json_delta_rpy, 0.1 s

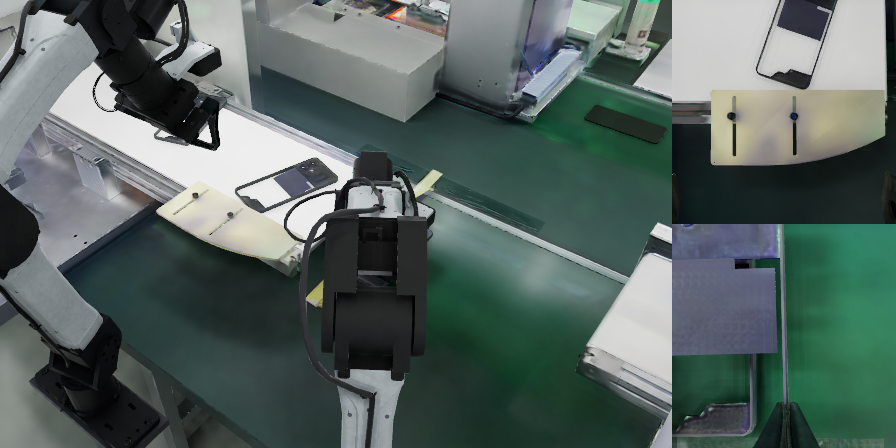R 411 0 67, 45 1 -89, 1 -100 -1, 3. L 273 270 300, 46 -1 -89, 0 -100 2, 98. Camera -214 -358 822, 59 44 -67, 60 -80 0

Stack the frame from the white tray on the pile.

{"right": {"position": {"x": -0.1, "y": 1.3, "z": -0.5}, "grip": 0.00}}
